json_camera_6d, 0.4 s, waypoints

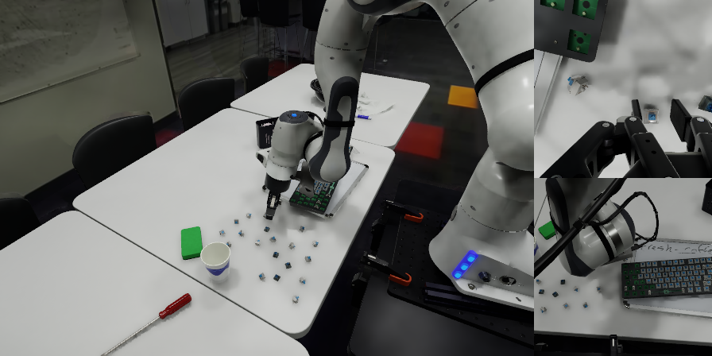R 11 110 956, -16 77 62, -17 59 -79, 34. Camera 689, -2 -80 -60
{"arm": {"position": [0.011, 0.110, 0.956], "rotation": [0.973, 0.227, -0.039, -0.170, 0.592, -0.788], "gripper": 0.034}}

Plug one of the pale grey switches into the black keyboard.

{"arm": {"position": [0.010, 0.109, 0.955], "rotation": [0.973, 0.227, -0.037, -0.169, 0.595, -0.786], "gripper": 0.034}}
